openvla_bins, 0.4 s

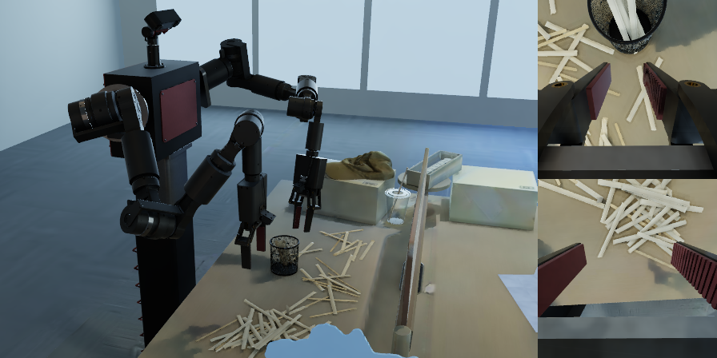R -37 203 1497, 1 93 36, -36 34 -87, 86. L 101 144 1837, -14 99 11, -73 -17 66, 36. Camera 885, 0 -94 -34

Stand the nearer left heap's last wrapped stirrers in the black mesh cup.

128 128 128 128 128 128 255 129 177 177 168 150 108 111
